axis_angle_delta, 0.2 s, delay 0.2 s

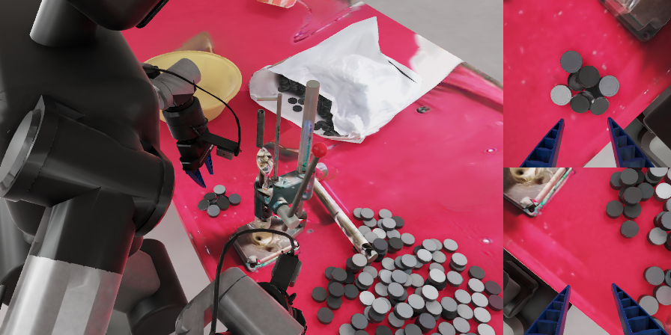R 201 -270 115, 33 28 -90, 64 -77 0, 46. L 231 157 98, 17 -17 -97, -71 -71 0, 46. Camera 5 -554 863, 32 63 -70, 89 -45 0

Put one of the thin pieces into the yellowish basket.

right rotation: -0.24 0.97 -0.10 0.1; gripper: 4.5
left position: -1.0 -0.3 -1.1; rotation: 0.26 -0.63 0.73 4.7; gripper: 4.6
